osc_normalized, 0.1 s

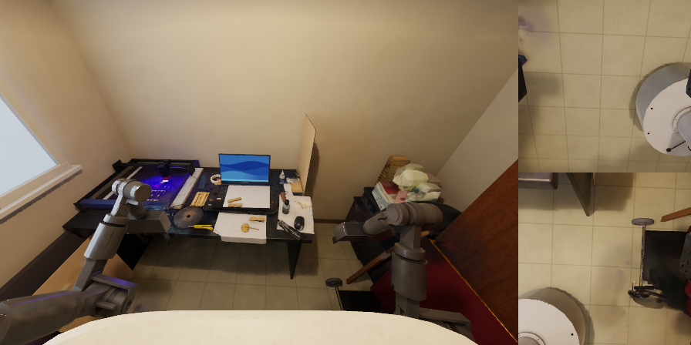R 468 -366 181, 35 0 -94, -1 -100 0, 94. L 488 458 147, 0 0 -100, 0 -100 0, 94. Base. Camera 57 0 828, 81 0 -58, 0 -100 0

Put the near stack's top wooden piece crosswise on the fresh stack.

[0.000, 0.000, 0.000, 0.000, 0.000, 0.000, -1.00, 0.000, 0.000, 0.000, 0.000, 0.000, 0.000, -1.00, 0.031, -0.005, 0.000]
